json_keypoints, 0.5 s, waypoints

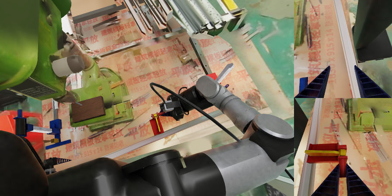R 223 -283 61, 3 76 -65, 100 -3 0, 16. L 123 225 70, 0 -61 -79, -99 13 -10, 57. Camera 74 -247 843, 31 1 -95, -31 -94 -11
{"right": {"points": [220.1, -373.8, 139.8, 205.4, -282.3, 61.4, 241.1, -283.5, 61.5]}, "left": {"points": [123.2, 298.2, 164.3, 84.8, 229.6, 65.9, 160.5, 219.5, 73.2]}}

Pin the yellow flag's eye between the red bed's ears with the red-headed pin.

{"right": {"points": [220.3, -374.1, 139.7, 213.5, -282.8, 61.4, 233.5, -283.5, 61.4]}, "left": {"points": [93.7, 368.4, 170.3, 57.4, 316.2, 61.3, 135.3, 319.7, 61.6]}}
